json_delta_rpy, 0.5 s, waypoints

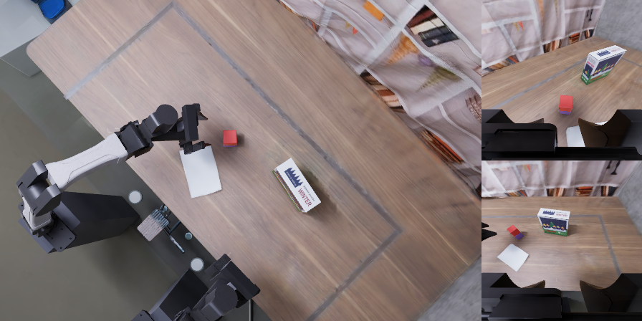R 338 -248 226, 73 1 -69, 1 -100 -1, 73. L 541 92 134, 69 -51 -51, -60 -80 0, 73. Camera 463 -128 1437, 7 7 -99, 72 -70 0

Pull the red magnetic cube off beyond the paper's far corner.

{"right": {"position": {"x": 0.0, "y": 0.0, "z": -0.1}}, "left": {"position": {"x": 6.0, "y": -14.4, "z": -23.5}, "rotation": {"roll": -0.2, "pitch": 1.0, "yaw": -4.3}}}
